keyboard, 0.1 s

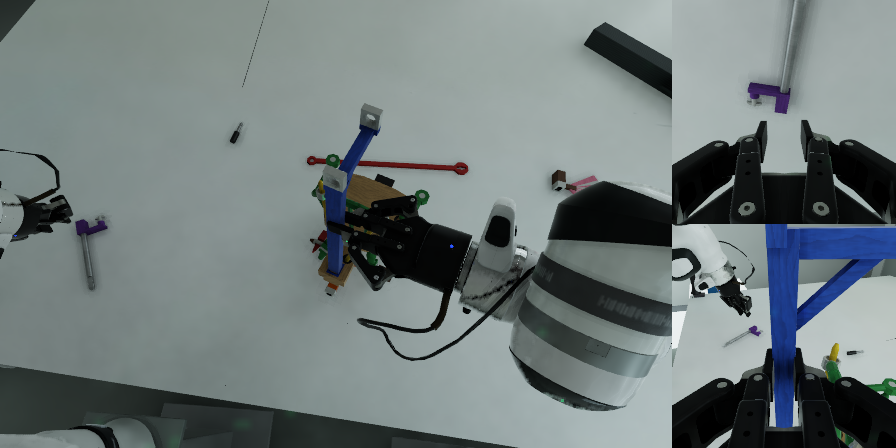R 9 429 219, -88 18 44, 45 -1 89, 17. L -557 657 331, -17 91 38, -85 6 -52, 35. Camera 756, 1 89 45, 100 -1 0

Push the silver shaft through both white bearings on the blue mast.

R> x16 L> a1 f3 w2 e1 x1
